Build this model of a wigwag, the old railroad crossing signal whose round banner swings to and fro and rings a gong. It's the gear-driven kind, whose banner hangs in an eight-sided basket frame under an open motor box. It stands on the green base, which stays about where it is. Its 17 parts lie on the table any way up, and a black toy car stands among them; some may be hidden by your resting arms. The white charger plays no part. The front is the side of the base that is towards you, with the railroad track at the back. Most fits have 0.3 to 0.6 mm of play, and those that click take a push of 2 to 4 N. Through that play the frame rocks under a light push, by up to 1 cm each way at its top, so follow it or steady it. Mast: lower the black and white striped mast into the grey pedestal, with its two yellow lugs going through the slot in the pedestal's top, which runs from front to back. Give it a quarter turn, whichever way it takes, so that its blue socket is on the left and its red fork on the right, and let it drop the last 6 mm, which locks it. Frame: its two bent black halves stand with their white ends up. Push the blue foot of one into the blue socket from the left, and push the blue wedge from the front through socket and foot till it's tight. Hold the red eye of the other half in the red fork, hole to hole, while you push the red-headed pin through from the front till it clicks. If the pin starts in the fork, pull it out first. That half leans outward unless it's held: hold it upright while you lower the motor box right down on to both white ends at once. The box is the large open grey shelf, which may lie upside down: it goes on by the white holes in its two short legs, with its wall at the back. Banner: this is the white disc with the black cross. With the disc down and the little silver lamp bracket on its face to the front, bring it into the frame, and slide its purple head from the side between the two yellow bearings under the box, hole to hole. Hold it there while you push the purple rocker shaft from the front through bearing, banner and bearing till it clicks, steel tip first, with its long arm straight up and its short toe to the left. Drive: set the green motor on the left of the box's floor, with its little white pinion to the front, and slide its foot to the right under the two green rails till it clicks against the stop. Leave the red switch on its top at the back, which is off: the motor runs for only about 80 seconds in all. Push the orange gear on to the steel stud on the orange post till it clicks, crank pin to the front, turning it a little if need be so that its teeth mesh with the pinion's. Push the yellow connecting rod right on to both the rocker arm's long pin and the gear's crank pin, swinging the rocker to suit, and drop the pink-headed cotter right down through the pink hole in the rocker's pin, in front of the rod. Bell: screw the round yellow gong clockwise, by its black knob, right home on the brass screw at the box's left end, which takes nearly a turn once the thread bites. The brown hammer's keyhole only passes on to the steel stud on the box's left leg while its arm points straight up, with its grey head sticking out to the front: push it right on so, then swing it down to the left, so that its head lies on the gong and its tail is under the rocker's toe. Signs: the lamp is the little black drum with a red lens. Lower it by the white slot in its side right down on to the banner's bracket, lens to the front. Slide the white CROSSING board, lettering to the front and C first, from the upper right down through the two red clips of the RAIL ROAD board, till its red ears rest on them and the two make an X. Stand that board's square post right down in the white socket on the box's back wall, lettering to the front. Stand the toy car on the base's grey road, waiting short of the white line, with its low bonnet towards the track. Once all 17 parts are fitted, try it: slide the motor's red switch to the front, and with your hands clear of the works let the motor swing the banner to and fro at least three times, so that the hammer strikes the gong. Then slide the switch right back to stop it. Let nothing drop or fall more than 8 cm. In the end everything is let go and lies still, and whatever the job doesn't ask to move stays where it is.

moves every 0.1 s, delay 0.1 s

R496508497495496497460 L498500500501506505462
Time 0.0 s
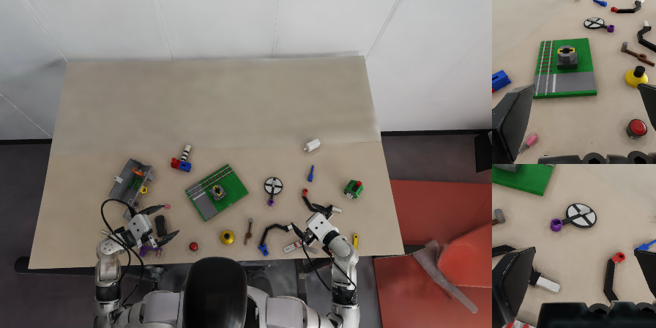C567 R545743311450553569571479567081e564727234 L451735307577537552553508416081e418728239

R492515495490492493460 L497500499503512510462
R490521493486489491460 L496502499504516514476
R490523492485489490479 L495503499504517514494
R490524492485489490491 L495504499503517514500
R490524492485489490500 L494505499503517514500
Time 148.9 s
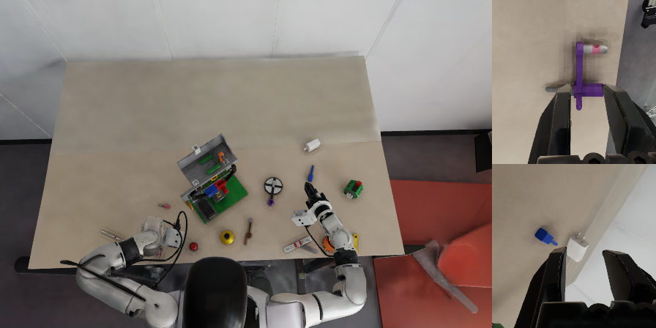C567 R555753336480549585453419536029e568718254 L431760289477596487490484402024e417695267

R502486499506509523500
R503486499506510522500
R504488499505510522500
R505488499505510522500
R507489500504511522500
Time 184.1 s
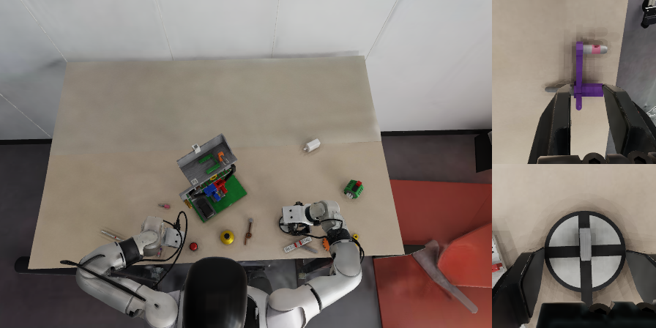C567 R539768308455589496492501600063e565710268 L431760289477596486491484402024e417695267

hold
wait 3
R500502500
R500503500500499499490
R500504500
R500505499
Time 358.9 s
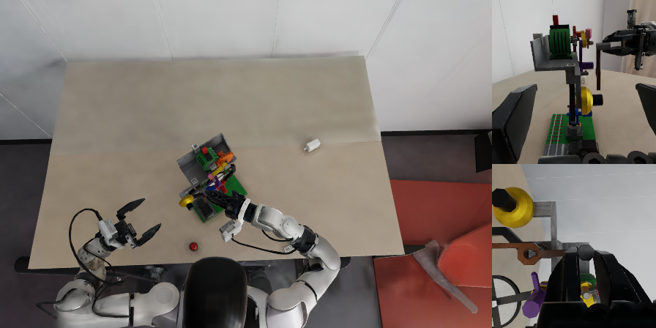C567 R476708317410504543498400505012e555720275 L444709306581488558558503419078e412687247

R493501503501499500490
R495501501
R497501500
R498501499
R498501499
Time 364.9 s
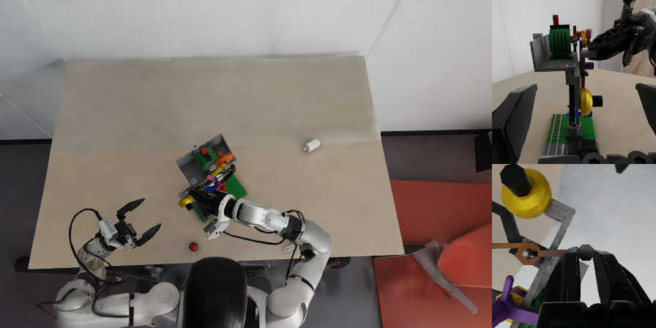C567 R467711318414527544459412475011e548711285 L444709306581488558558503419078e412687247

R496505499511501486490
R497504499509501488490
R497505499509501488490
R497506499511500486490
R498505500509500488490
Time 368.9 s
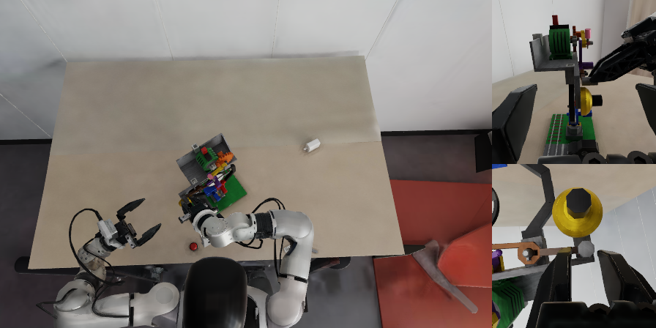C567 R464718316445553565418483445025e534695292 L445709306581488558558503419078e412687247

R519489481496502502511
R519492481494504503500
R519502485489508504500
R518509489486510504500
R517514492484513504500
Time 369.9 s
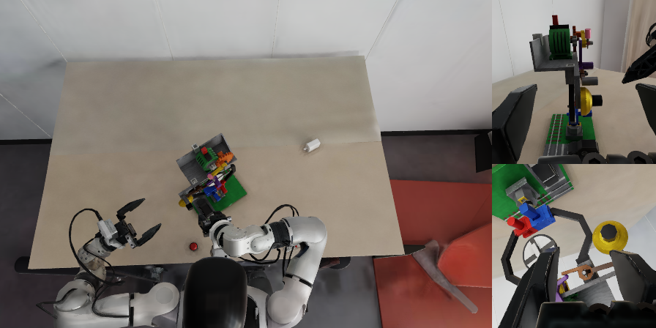C567 R478723306457570557410463478041e542698289 L445709306581488558558503419078e412687247

R509521493481514504500
R507520493482514504500e502503499
R505519493482514504500e501501499
R505520493482514503500
R504521492481514504500
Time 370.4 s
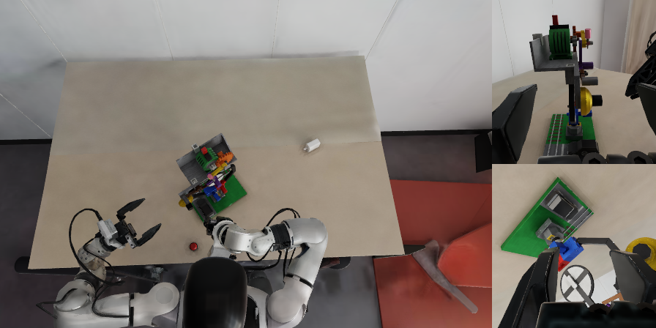C567 R482732303464582544412455512041e543701289 L445709306581488558558503419078e412687247

R503520492482514504500
R501519493482514504500e498507500
R500519493482514504500e497506501
R499520492482514503500
R497520492482514503500
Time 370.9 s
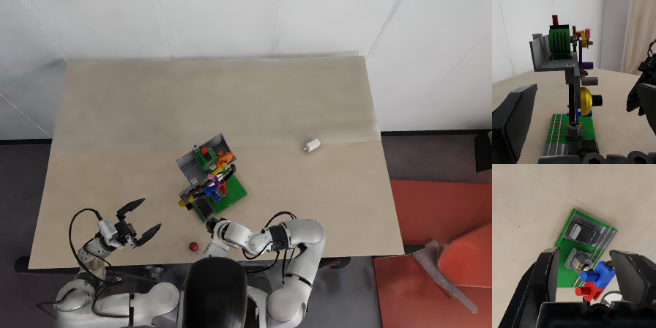C567 R482739299465589530419455538041e542705289 L445709306581488558558503419078e412687247

R496519493482514503500
R495519493482515504500
R493517494482515505500
R491516494483515505500
R490516494483514504500
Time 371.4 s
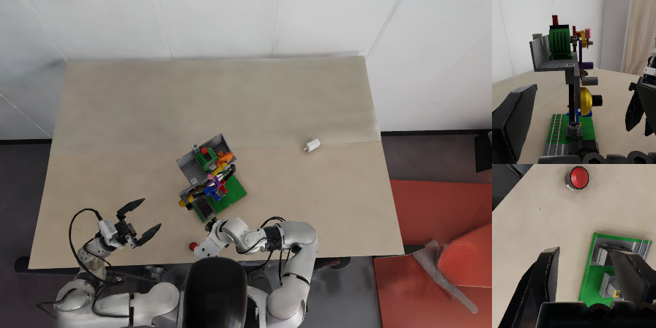C567 R479748295465593513433466566041e539712288 L445709306581488558558503419078e412687247

R489516493483514504500
R488516494483515504500
R487516494483515504500
R486515494484514504500
R486513494486512504500
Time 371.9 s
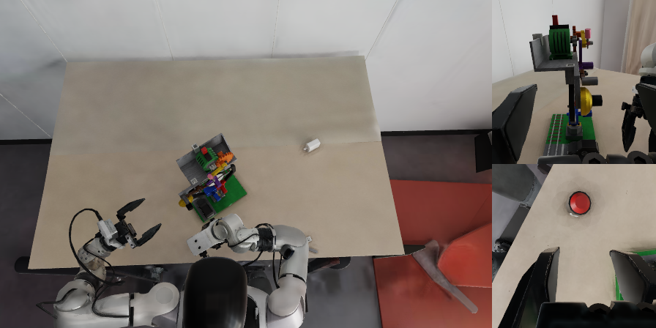C567 R473755292460592497452482586041e534720286 L445709306581488558558503419078e412687247

R488510496489509503500
R491508497491507502500
R492507497493506502500
R492506496494505502500
R492505495494504502500
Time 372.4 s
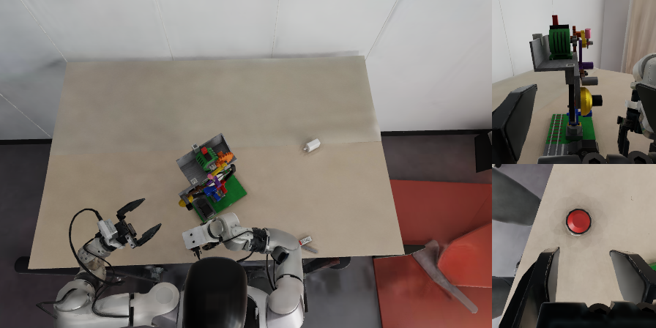C567 R469759291456589489465494593041e530726284 L445709306581488558558503419078e412687247

R493504495494504502500
R493505495494504502500
R494503496496502502500
R496501497
R498500497
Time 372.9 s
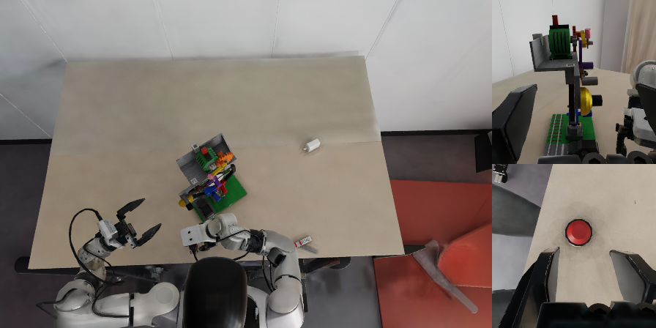C567 R466761291454588485470500595041e528728283 L445709306581488558558503419078e412687247

R498499496
R498499496
R498499497
R499500498
hold
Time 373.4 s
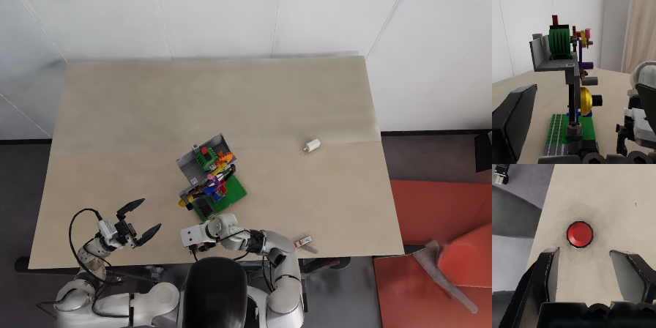C567 R466761290453587485470500595041e528728283 L445709306581488558558503419078e412687247

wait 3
R499501499
hold
R498504499
R498506499
R497507498
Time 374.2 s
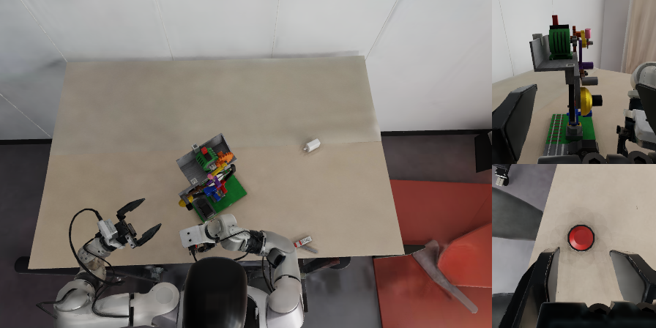C567 R465761290452587485469500595041e528728282 L445709306581488558558503419078e412687247

R497508499501500500500
R497508499
R498507500501499500500
R497507500
R497508499
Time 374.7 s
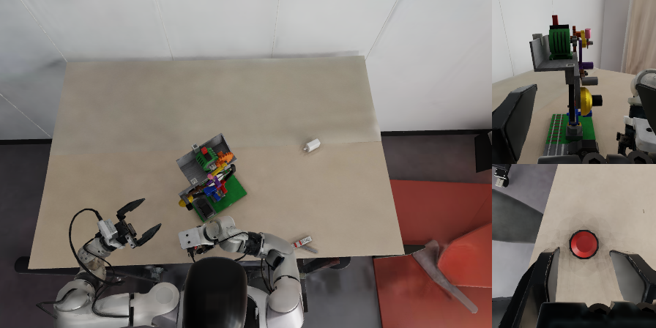C567 R464764289452586484469500595041e527730281 L445709306581488558558503419078e412687247

R497507499
R498507500
R498507500
R498507499
R498506499
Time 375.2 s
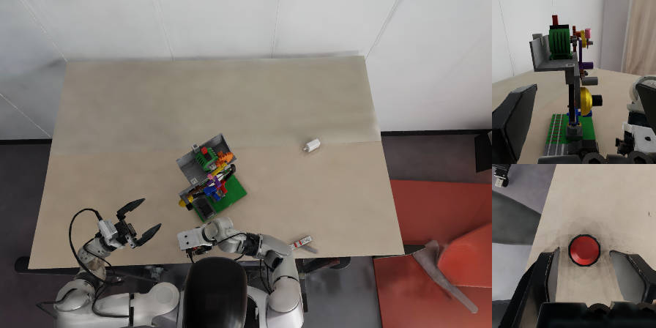C567 R462767289452586484468500595041e526731280 L445709306581488558558503419078e412687247

R498504500
R499504500
R500503500
R500502500
hold
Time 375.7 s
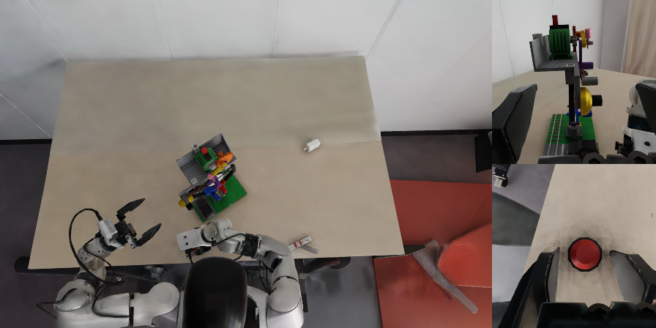C567 R462767289452586484469500595041e525731280 L445709306581488558558503419078e412687247

hold
R500501500500500500460
R500501500500500501460
R500500500500500501474
R501500500500500500475
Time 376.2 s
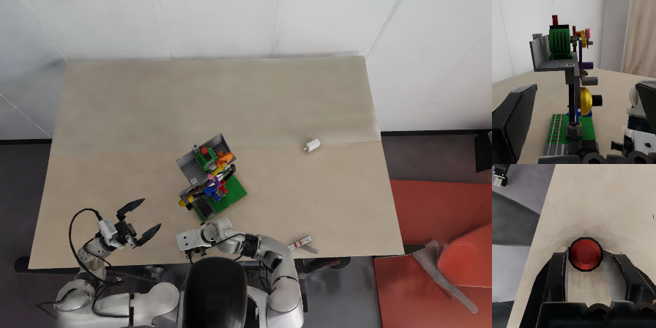C567 R462768288452586484468499595025e525731280 L445709306581488558558503419078e412687247

R501500500500501500475
R501500500500501500475
hold
hold
hold
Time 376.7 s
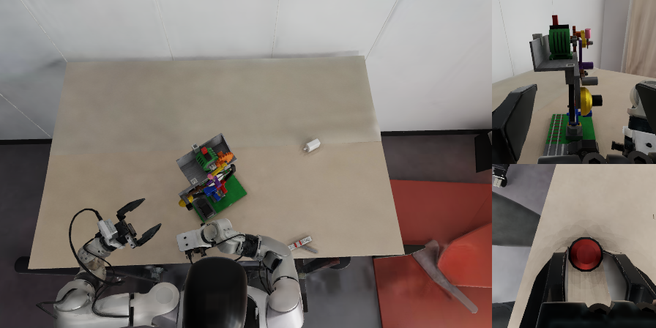C567 R462768288452586485468499595025e526731280 L445709306581488558558503419078e412687247

hold
R502490501501499499490
R504480501502498499490
R508474501506494498490
R510475500508491498490
R514479500512488496490
R518483501514486495490
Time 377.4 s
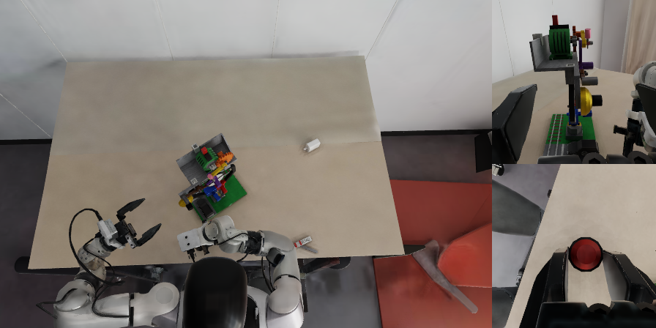C567 R466760289455589488462493592025e528726284 L445709306581488558558503419078e412687247

R518485502515484494490
R518487505516484494490
R516487506516484494490
R517488508517484494490
R515487510517484494490
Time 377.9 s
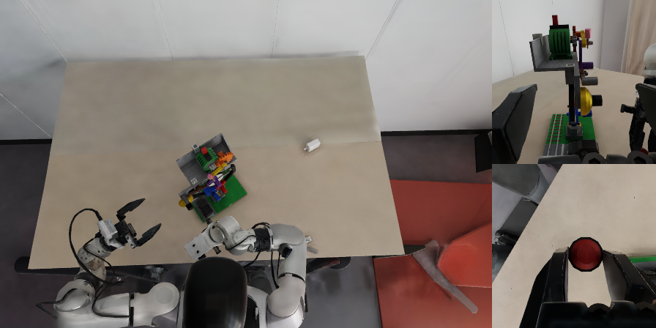C567 R475754292467594501440478577025e534717288 L445709306581488558558503419078e412687247

R515487511517484494490
R513487512516484494490
R513488513516484494490
R511487514517484494490
R511487516517484494490e510474501
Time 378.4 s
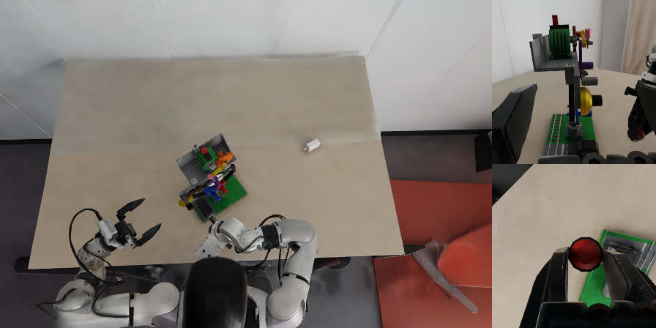C567 R483748297474595517422469554025e539708289 L445709306581488558558503419078e412687247

R509487517517484494490e509473501
R509488516516485493490
R507489515515485493490
R507488518517485494490
R506487520517485494490
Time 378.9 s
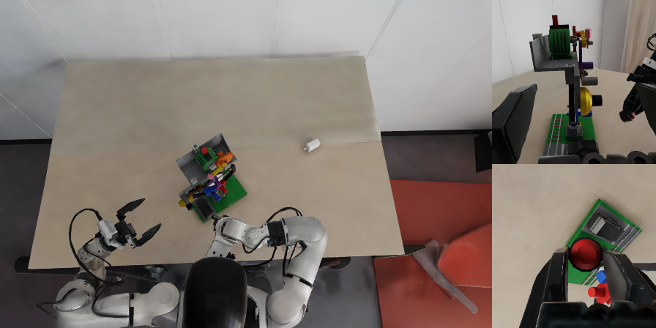C567 R487743304478591534409468525025e543698289 L445709306581488558558503419078e412687247

R505487521517485494490
R503487521517485494490
R502487522517485494490
R501487523518485494490
R501486523518486494490
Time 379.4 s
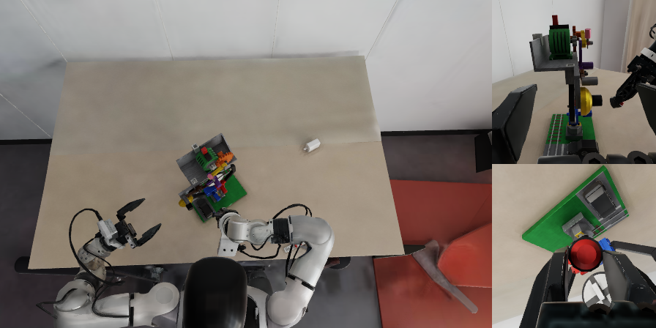C567 R489739311476584548404473498025e545694288 L445709306581488558558503419078e412687247

R500486523518486494490
R499487523518486494490
R498487524518486494490
R498487524518486493490
R497487524518486493490
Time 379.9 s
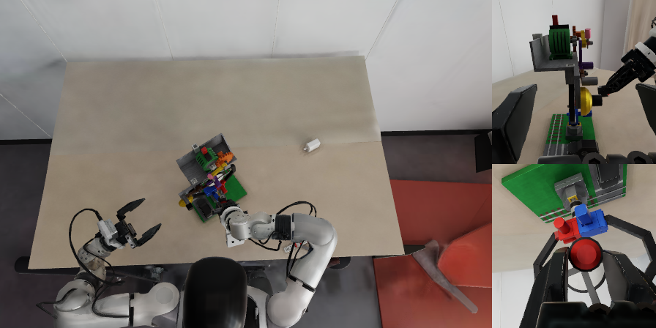C567 R488734320470573562406486470025e546690287 L445709306581488558558503419078e412687247

R497487523518487494490
R496488522517488494490
R496489520515489495490
R496491518513491496490
R498493512508495498490
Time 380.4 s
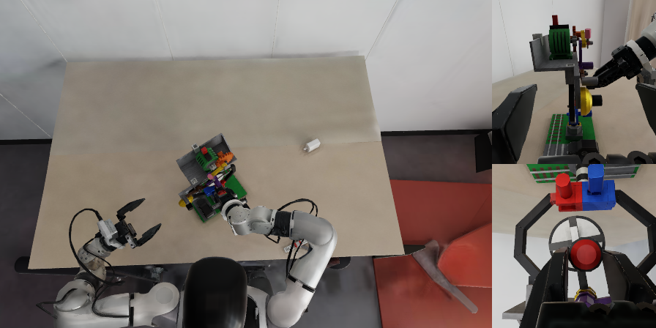C567 R486731327462561569413503450025e545688287 L445709306581488558558503419078e412687247

R498493511507497498490
R497493511507496498490
R496492513509495498490
R496492513509495498490
R496492513509495498490
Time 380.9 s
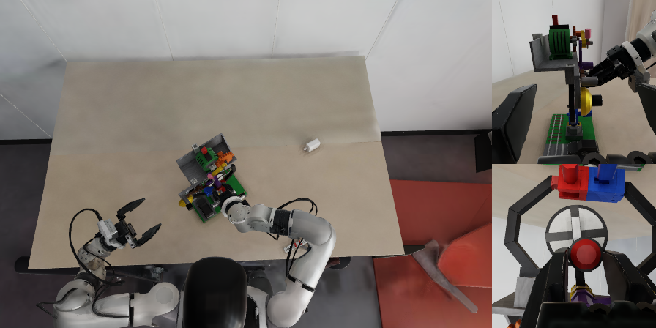C567 R484730330458556571418510443026e545688287 L445709306581488558558503419078e412687247

R498493511506498498490
R500493508504500499490
R500494506
R501494505
R501494505
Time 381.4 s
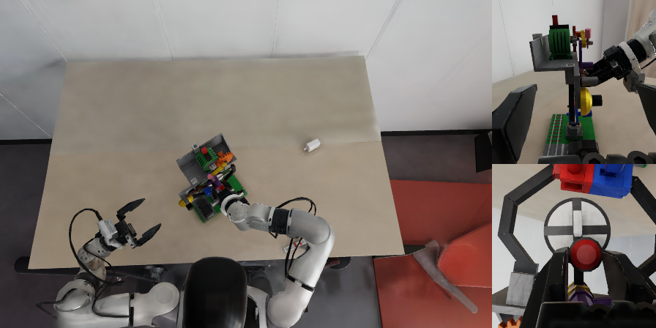C567 R483729332456554572421515441026e544688287 L445709306581488558558503419078e412687247

R501494506
R501495505
R501497503
R500498501
R500498501
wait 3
R499501501
R499502501
R499503501
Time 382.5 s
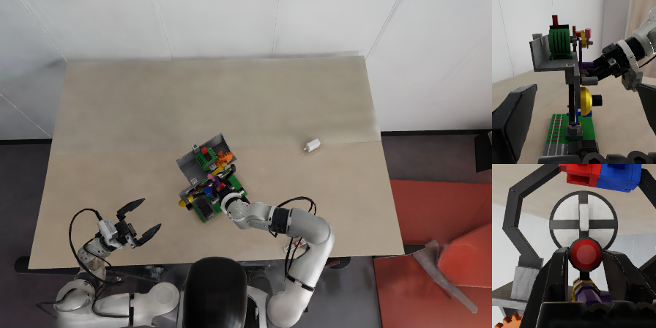C567 R484728334457552574420516442026e544688287 L445709306581488558558503419078e412687247

R498505500
R499505500
R499505500
R500505500
R500505499
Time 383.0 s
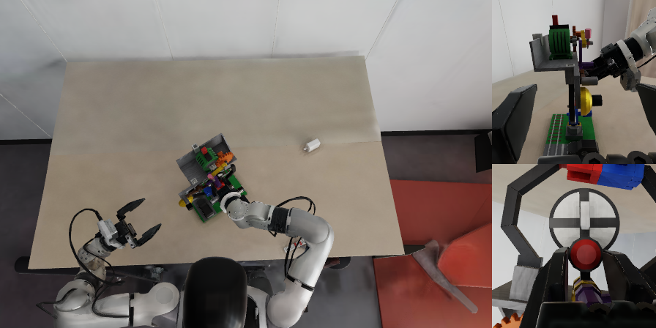C567 R483728334456551574420516442026e544688288 L445709306581488558558503419078e412687247

R500505499
R500505499
R500503499
hold
hold
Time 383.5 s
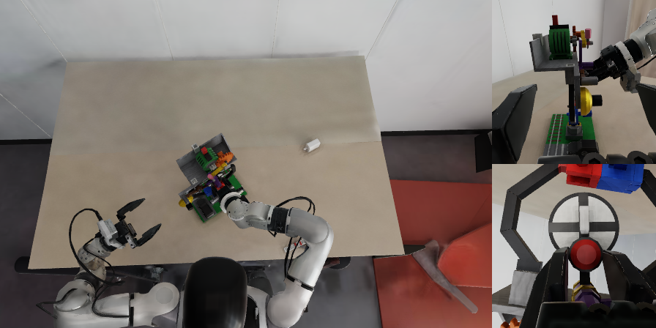C567 R483729334457552573420516442026e543689288 L445709306581488558558503419078e412687247

hold
R500501499
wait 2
R500501499
R500502500
R500502500
R500501501
R500501501
R500502501
R501502501
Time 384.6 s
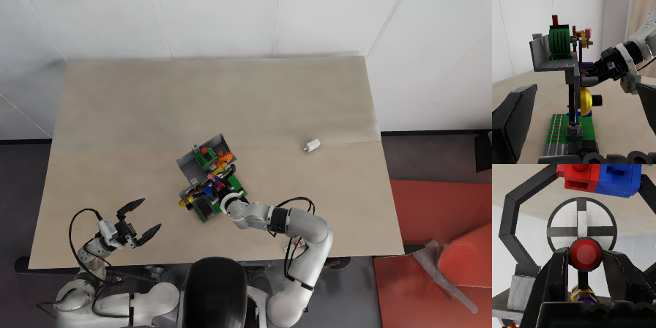C567 R483730334457552573420516442026e543689288 L445709306581488558558503419078e412687247

R501503501
R501503501
R501504501
R500503501
R500504501
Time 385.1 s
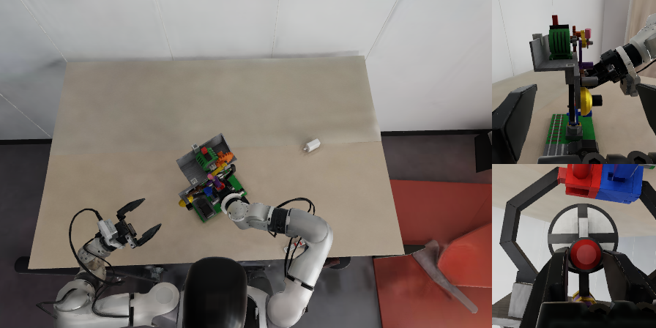C567 R484732334457553573420516442026e544690288 L445709306581488558558503419078e412687247

R500504501
R500504501
R500503501
R501503501
R501503501
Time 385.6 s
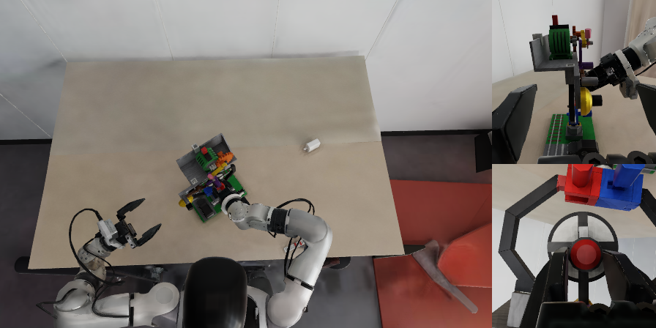C567 R484734334457553573420516442026e544692288 L445709306581488558558503419078e412687247

R500503501
R500503501
R501503501
R501503501
R501502500
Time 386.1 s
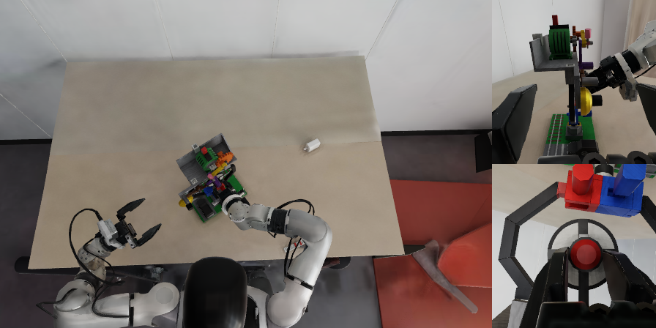C567 R484735334457552573420516442026e544692288 L445709306581488558558503419078e412687247

R501502500
R501502500
R501502500
R501502500
R501502500
R501502500
R501502500
hold
hold
hold
R500500500
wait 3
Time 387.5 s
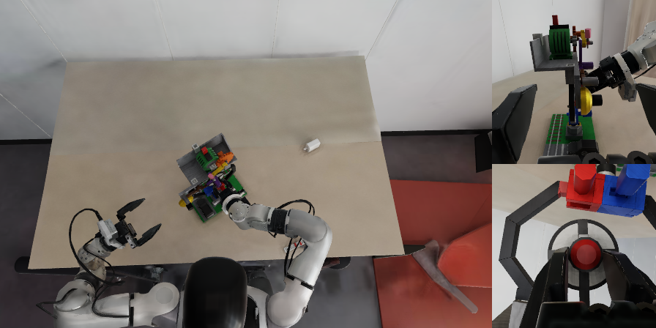C567 R484735335456552574420516442026e544693288 L445709306581488558558503419078e412687247

hold
R500500500500500500514
R500500500500500500509
R499499500500500501506
R498496501
R498496501
R498497501
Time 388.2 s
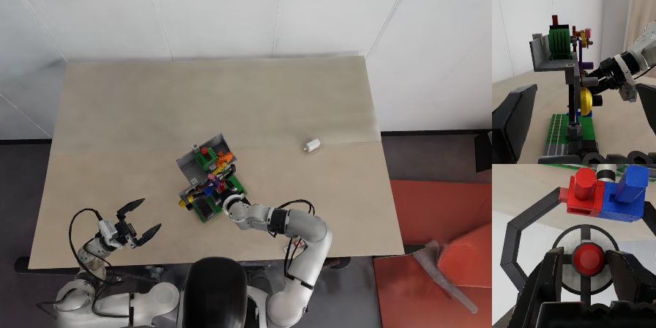C567 R484736334457553573420516442034e544693288 L445709306581488558558503419078e412687247

R499497500
R499498500
hold
hold
hold
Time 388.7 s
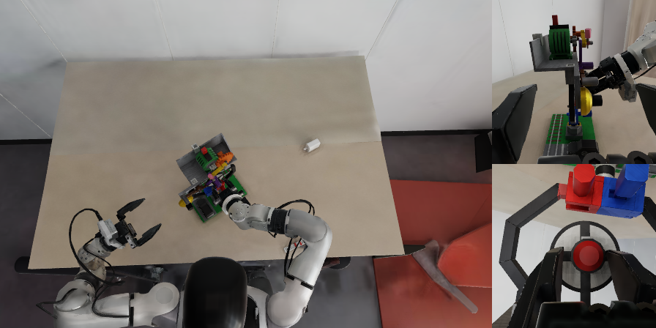C567 R484736335456552573420515442034e544693288 L445709306581488558558503419078e412687247

hold
R506496490 L502506500499502507460
R511493480 L504512499498505515460
R514493472499501500500 L504517498497507520460
R514495469497502501500 L502519497497507522473
R515499475494506502500 L500520497497507522486
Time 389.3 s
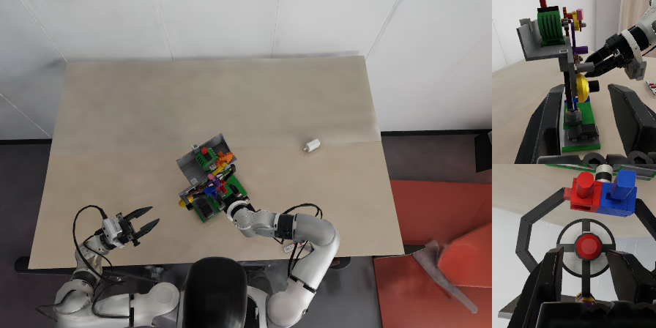C567 R489733329458551575419516444034e548691286 L446713305585502552552510415029e412687246

R516504480492510503500 L499520497497507522500
R517509487489514504500 L497521497497507522500
R518511491488516504500 L495520498497506522500
R519513493487517505500 L493520498497506522500
R519514493487518505500 L492520498497506522500
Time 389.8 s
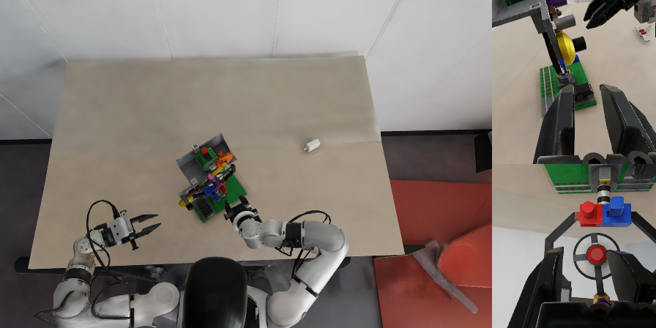C567 R496735322469559575409505458034e553692283 L446723302585532541536520409020e413686245

R520514493487519505500 L490520498498507522500
R519513492487518504500 L488519498498507522500
R520513492487518504500 L486519499498506522500
R519514491487518505500e508510495 L486519499498507522500
R520514490487518505500e508511494 L485519500498507522500
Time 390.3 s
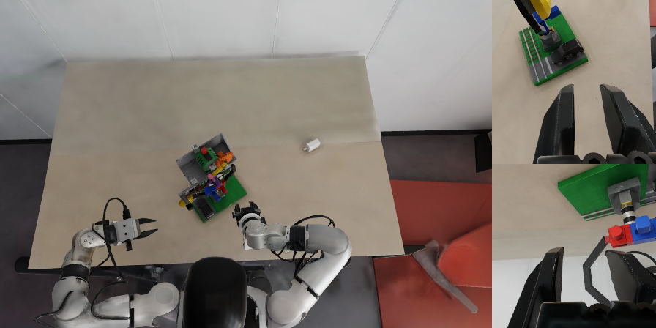C567 R505740319485570570401493485034e556694281 L441733300574560530518525405020e413685246

R519512490487518505500 L483518500499507522500
R519511489488518505500 L481517500499506522500
R519513488487518505500 L481517500499506522500
R519513487487518505500 L480516501498507522500
R519513486487518505500 L480515501498507522500
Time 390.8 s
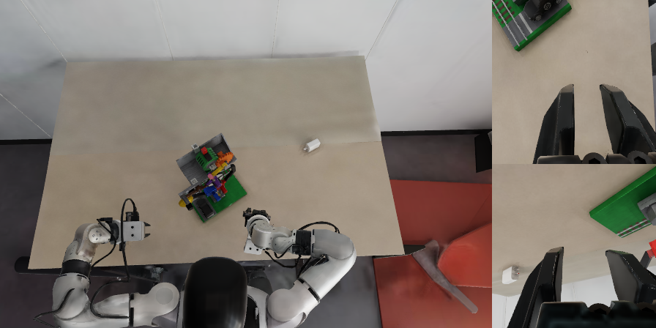C567 R514745314497581559402485516034e559697278 L434742299553582520499524403020e412686247

R519514485487518505500 L479514501498507522500
R520514484487517505500 L478514501499507522500
R519513484487517505500 L478513502499508521500
R519513483487517505500 L477512502499508521500
R518513483486518505500 L476511503499507522500
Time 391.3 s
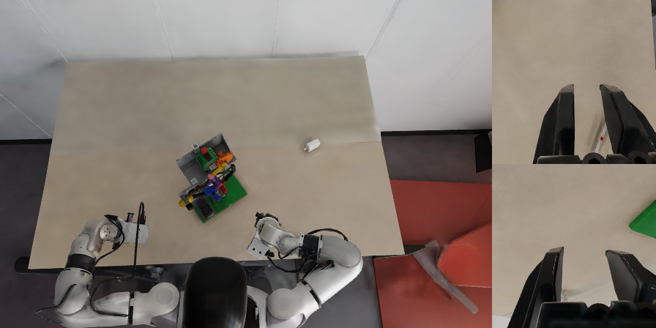C567 R522751308505590544412483545034e563698273 L424749298527596512480518404020e412686250

R518513482486518505500 L475510503498507522500
R518513481487518506500 L475510503498507522500
R519513481487518506500 L474509503498507522500
R519513480487518505500 L474509504498507523500
R518513480487517505500 L474508505498507523500
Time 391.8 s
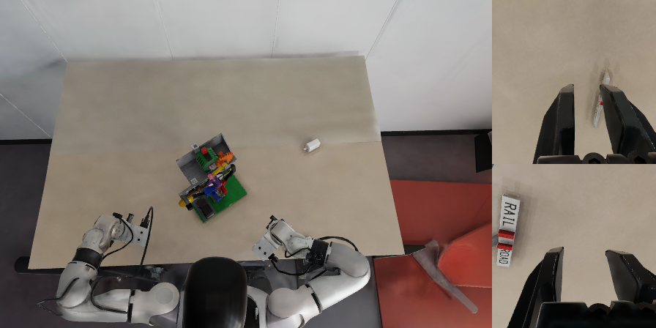C567 R532756299507597523432487572034e567698267 L413755299493599508464505407020e412688253

R518512480487517505500 L482504503500504515500
R515511482489515505500 L490501501500502507500
R512509484490512505500 L496500500
R506507489494506503500 L498500501
R505506490495505502500 L498499501
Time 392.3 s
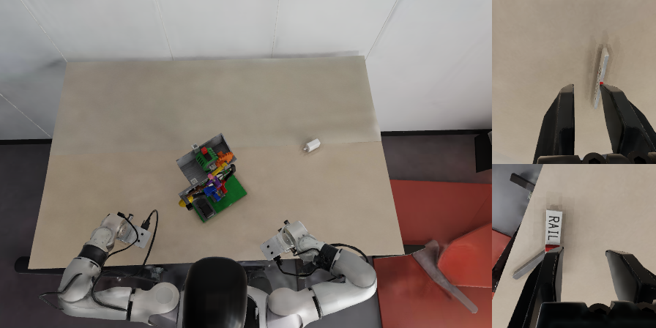C567 R538759294505599510449494586034e569696262 L409756300482598508459499409020e412689255

R505506490495505502500 L498499501
R506506489494506502500 L498499501
R506505490494505502500
R505505490495505502500
R506506490495505502500
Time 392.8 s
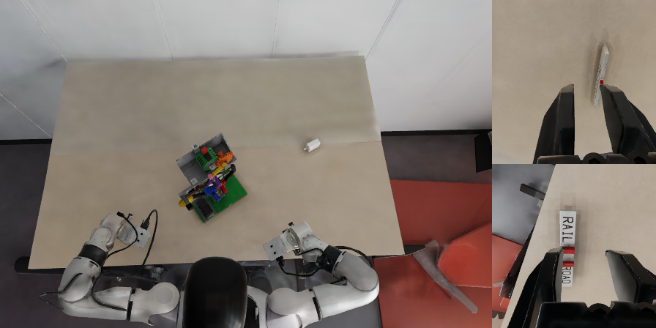C567 R540760291503600505456497590034e569695260 L408756300481598508459499409020e412689255

R505505490495505502500
R503504492496503501500
R501503494497502501500
R500503495
R500503495
